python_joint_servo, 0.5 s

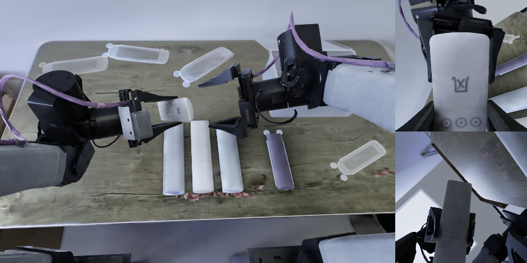R joints 6 89 53 -29 -64 67, 296 -48 177, 10 91 -40, -66 -24 -71, 79. L joints -9 88 24 54 68 46, 277 27 186, 21 -98 -7, -80 -13 -59, 42. Camera 34 0 557, 47 -5 -88, -4 -100 3
right.servo_j([0.099, 1.556, 0.925, -0.500, -1.112, 1.166])
right.gripper.move(0.079)
left.servo_j([-0.158, 1.536, 0.416, 0.936, 1.194, 0.810])
left.gripper.move(0.042)

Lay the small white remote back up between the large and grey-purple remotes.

right.servo_j([0.064, 1.512, 0.880, -0.423, -1.272, 1.270])
right.gripper.move(0.080)
left.servo_j([-0.217, 1.601, 0.427, 1.254, 1.209, 0.689])
left.gripper.move(0.029)
